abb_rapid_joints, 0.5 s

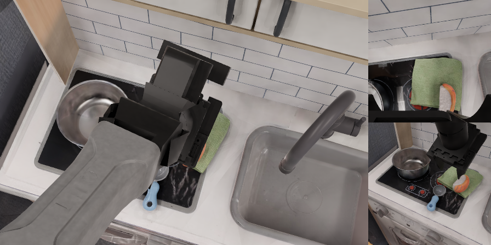R joints -9 103 69 -28 -4 0, 388 -52 132, 47 -1 -88, -13 -99 -5, 53. Camera 177 -136 812, 34 10 -93, 28 -96 0
MoveAbsJ [-9.2,103.4,69.0,-27.8,-3.7,-0.1], vmax, fine, tool0;
g_MoveTo 52.8;

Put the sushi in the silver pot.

MoveAbsJ [-11.9,105.1,70.1,-28.4,-1.8,-2.8], vmax, fine, tool0;
g_MoveTo 51.7;
